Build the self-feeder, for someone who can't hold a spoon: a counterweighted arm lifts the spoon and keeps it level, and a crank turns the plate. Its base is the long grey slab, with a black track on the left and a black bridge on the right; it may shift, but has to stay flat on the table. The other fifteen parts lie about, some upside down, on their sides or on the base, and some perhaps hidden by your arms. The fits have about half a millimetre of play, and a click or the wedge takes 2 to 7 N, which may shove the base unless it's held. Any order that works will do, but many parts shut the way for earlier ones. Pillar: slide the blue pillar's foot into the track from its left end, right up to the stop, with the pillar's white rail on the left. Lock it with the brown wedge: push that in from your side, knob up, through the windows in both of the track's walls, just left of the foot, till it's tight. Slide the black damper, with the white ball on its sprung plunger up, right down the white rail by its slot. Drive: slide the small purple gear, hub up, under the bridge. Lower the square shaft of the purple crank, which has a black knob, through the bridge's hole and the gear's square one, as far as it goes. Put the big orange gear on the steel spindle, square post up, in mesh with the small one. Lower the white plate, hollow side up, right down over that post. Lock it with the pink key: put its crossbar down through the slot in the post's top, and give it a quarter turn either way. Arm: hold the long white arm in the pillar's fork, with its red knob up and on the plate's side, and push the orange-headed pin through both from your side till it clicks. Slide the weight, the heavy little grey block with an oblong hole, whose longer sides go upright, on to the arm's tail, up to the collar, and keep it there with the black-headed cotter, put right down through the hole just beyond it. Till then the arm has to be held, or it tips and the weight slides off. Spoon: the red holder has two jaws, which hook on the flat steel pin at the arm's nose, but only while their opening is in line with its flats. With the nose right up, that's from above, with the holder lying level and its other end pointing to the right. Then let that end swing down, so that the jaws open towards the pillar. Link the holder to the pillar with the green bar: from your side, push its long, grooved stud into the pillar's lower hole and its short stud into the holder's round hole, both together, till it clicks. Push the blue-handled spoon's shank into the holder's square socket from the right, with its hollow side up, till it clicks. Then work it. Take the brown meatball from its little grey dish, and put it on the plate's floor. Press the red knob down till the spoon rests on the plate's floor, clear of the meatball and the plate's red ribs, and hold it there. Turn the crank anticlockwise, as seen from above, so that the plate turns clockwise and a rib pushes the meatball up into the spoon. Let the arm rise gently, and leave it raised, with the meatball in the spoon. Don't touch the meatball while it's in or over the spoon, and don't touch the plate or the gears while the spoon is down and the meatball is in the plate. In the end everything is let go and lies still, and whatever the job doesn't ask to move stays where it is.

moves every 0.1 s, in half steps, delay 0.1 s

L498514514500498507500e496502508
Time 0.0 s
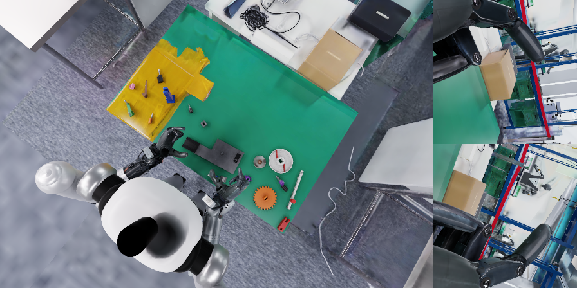C583 R511692249480478596583445504104e489723153 L467699278593468482503555417097e381721227

L492548552502494526500e485506527
L475586605503488550500e473508554
L447610654503480566500e463508574
L414610690502470574500e457504586
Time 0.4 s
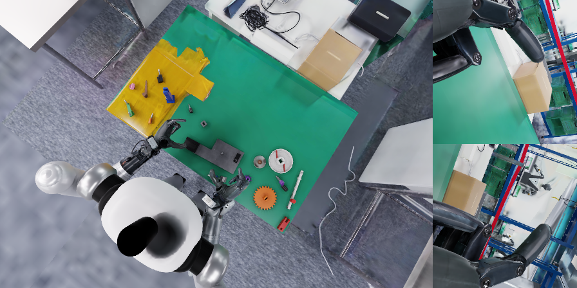C583 R511692249480478596583445504104e489723153 L464712293599493488494555417097e377722234

L383590706500460573500e457498588
L366558696502458562500e461492580
L375530659500462546500e470490566
L414510601501474527500e480492543
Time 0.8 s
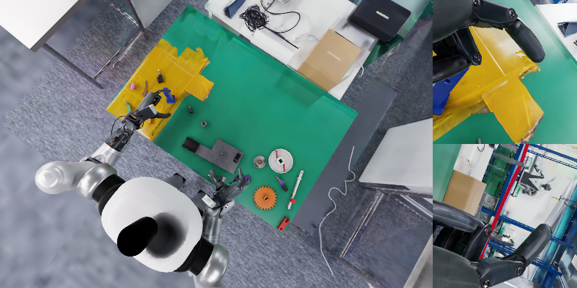C583 R511692249480478596583445504104e489723153 L441729331591540513491551414097e369722249

L465502540500490510500e492496519
L493500508
hold
hold
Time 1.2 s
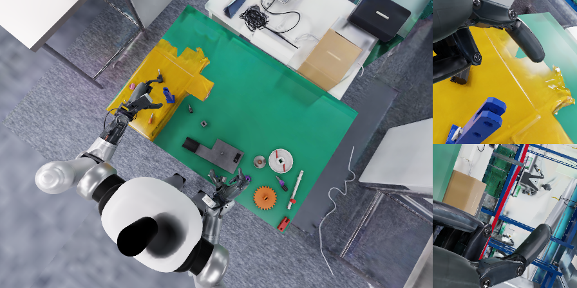C583 R511692249480478596583445504104e489723153 L433730340586547520493550414097e368721254

hold
L497518512494496505500e508502504
L484564535475484514500e527504512
L473614551456472521500e547506519
L470638543444468523500e558504523
L478628524446472521500e555502523
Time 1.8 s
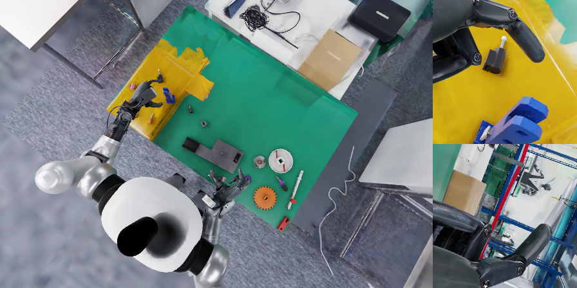C583 R511692249480478596583445504104e489723153 L429747347577561519501529404097e373722256

L489586509463482514500e541500517
L498532501485494504500e519500508
L500506500
hold
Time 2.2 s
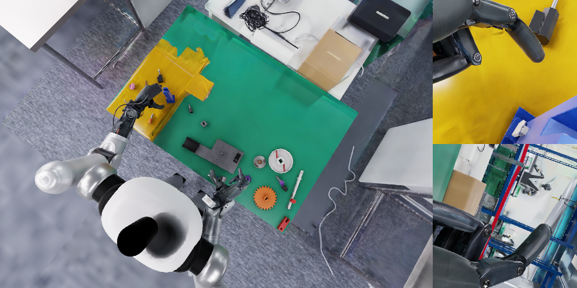C583 R511692249480478596583445504104e489723154 L427761348570571512510508401097e380722259

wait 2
R487506513496492501500e506502505
R450524546486472501500e524504515
R400554580469448496500e549508531
R357592592452430487500e570506542
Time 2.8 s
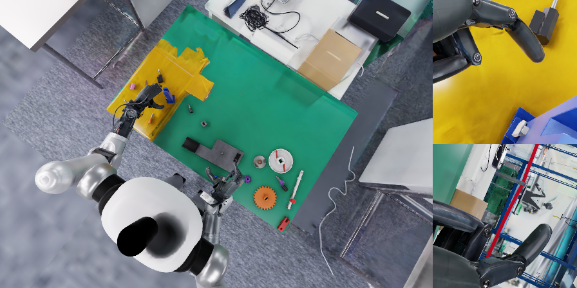C583 R503696256467486593582446520104e492723156 L427761348570570512510508401097e380722259

R337636577436424476500e582502548
R347676544425428462500e587496551
R386702506424438450500e588490549
R440702478430452445500e580484545
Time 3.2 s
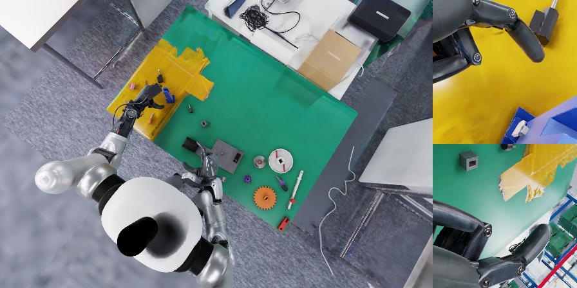C583 R472726268428535561547460579104e507724164 L427761348570570512510508401097e380722259

R487672467445468449500e564484534
R511608474466482466500e539488521
R509544488486494485500e516494508
R503508498
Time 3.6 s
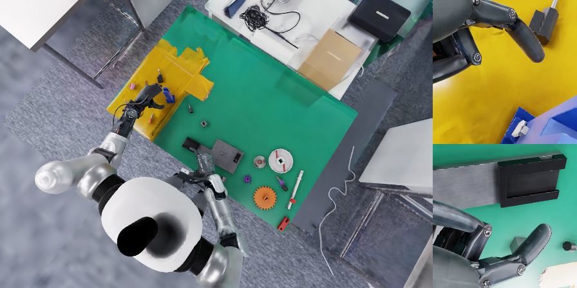C583 R468755263434570528520480596104e518721170 L427761348570570512510508401097e380722259

hold
hold
hold
hold
L508506501500500500460
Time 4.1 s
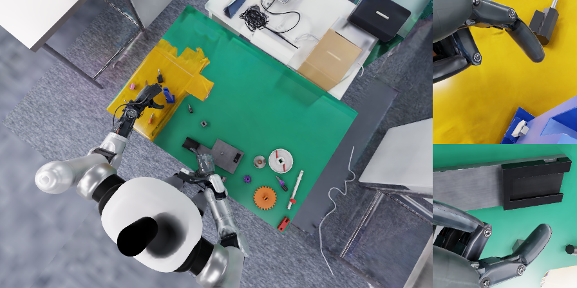C583 R469756263435571528520480596104e519721171 L427761348570570512510508401097e380722259

L517510502500500500460
L523512500500500500478
L523514500
L523518500
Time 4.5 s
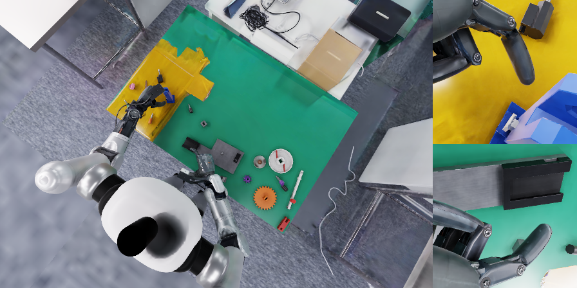C583 R469756263435571528520480596104e519721171 L429763349570571513510508401055e382722260

L522518503
L516512501
L514512502500500500486
L515514503500500500486
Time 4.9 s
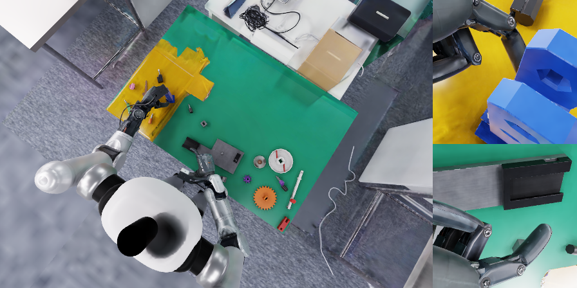C583 R469756263435571528520480596104e519721171 L433767349570570513510508401050e385721262

L517512502500500500495
L510508500500500500490
L504508499500500500489
L503506500500500500484
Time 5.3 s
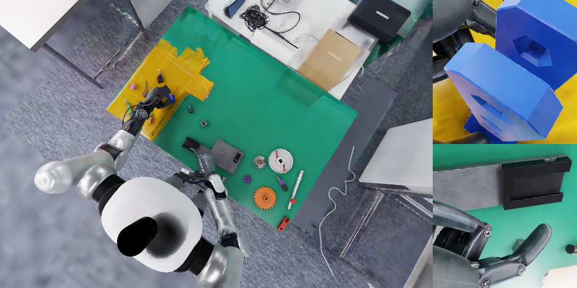C583 R469756263435571528520480596104e519721171 L435769350570570513510508401031e387721263

L503502500500500500490
L502500499500502500493
L502500499500502500493
L502500499500500500493
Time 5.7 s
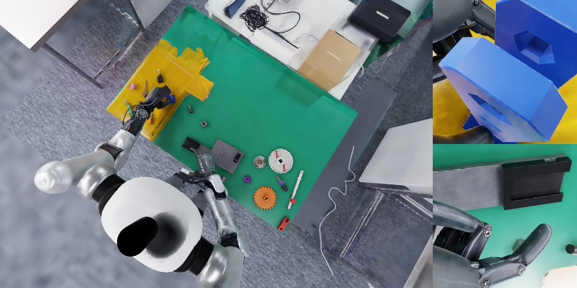C583 R469756263435571528520480596104e519721171 L435769350570570513510508401025e388721264

L500488500
L500476500
L500482500
L499482498
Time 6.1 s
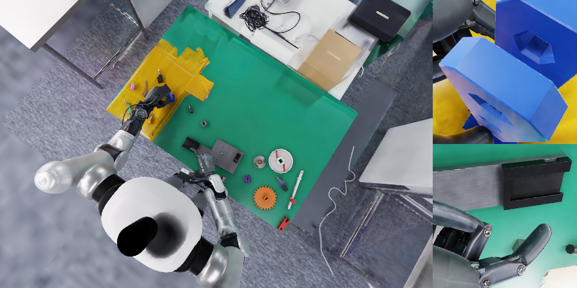C583 R469756263435571528520480596104e519721171 L436767350570570513510508401025e387721263

L499476498
L500482500
L499482498
L499476498
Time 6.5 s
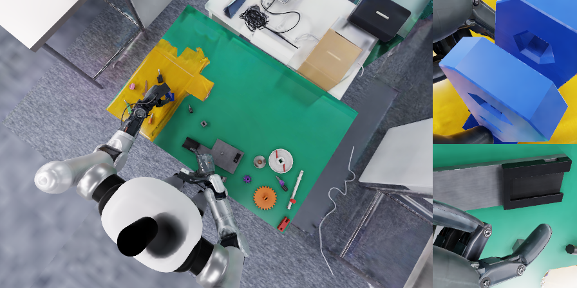C583 R469756263435571528520480596104e519721171 L436763350570571513510508401025e386721262

L500480500
L499494498
hold
hold
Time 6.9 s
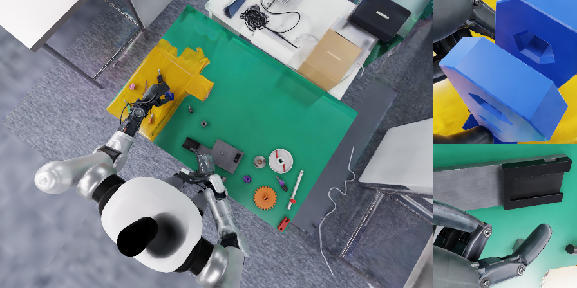C583 R469756263435571528520480596104e519721171 L436760350570570513510508401025e386722261

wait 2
L503498498500502500490e496500501
L511494489504508502490e484500499
L522490476511516504490e470500498
L532490456514522505490e456500496
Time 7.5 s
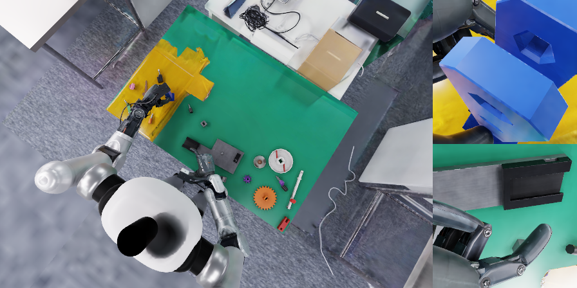C583 R469756263435571528520480596104e519721171 L437759348570571512507510401025e384722261

L543496432512528503490e445498494
L547508406510534503490e440496493
L545518382504538502490e437492493
L536528364497538502490e434490493
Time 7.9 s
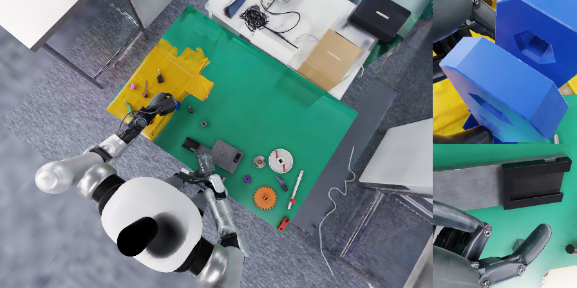C583 R469756263435571528520480596104e519721171 L446759333571571503486518403025e373721260

L524534351492536503490e437486493
L510538351490532503490e441486492
L498534366487528503490e451486492
L492526395488520501490e464488495
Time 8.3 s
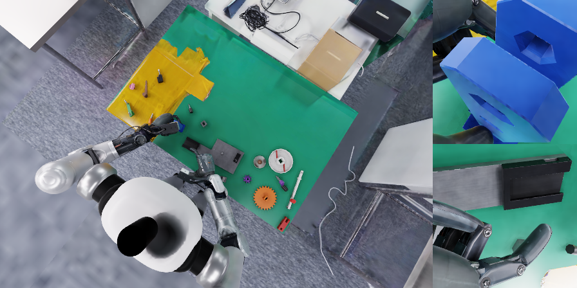C583 R469756263435571528520480596104e519721171 L450765304568571482464512408025e362719259

L493516435493512500490e478492497
L496508472497506500490e490496500
L498500494
hold
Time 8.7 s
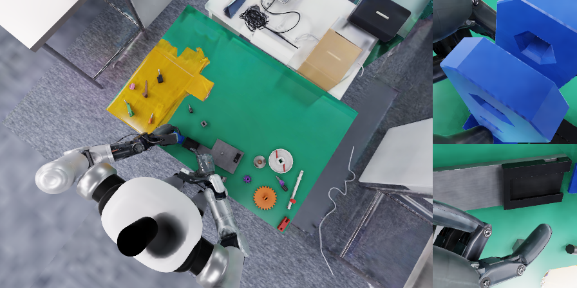C583 R469756263435571528520480596104e519721171 L450768293567570474457508410025e357717258

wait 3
L502502499
L506502498
L506502498
L509500498
L509500498500498500490
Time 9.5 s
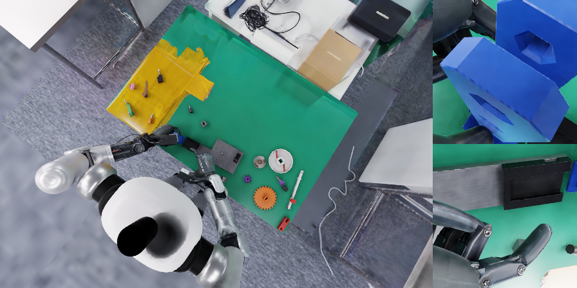C583 R469756263435571528520480596104e519721171 L450768292567570474457508410025e358717258

L509500498
L504500499
hold
hold
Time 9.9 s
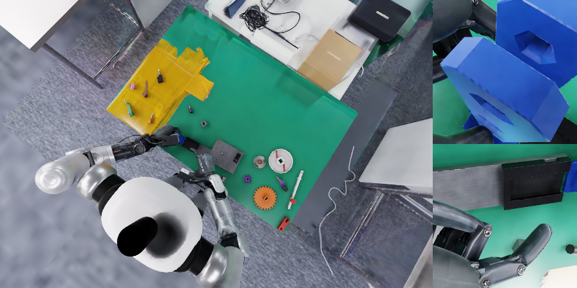C583 R469756263435571528520480596104e519721171 L451768292567570474457507410025e358718257

hold
L503498500
L506498498
L508498497
L508498497
L507500500
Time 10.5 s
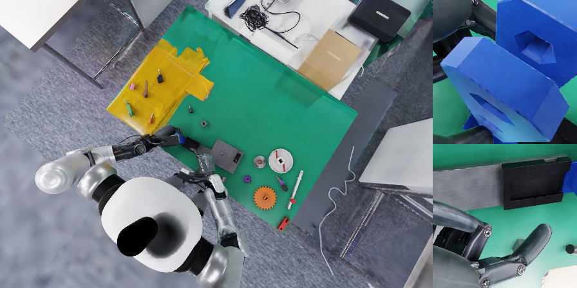C583 R469756263435571528520480596104e519721171 L452768291567570474457507410025e359718257

L506500498503500500490
L506500498
L508500497
L508500497
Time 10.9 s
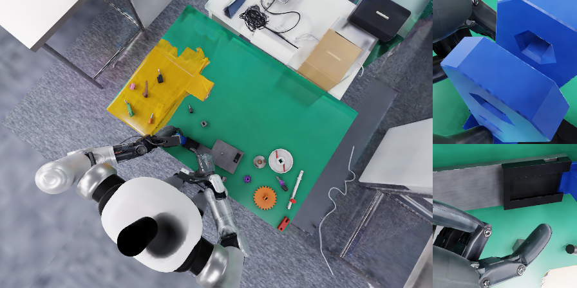C583 R469756263435571528520480596104e519721171 L453768291567570475458509410025e360718257

L509500495
L508500497
L508500497
L508500497
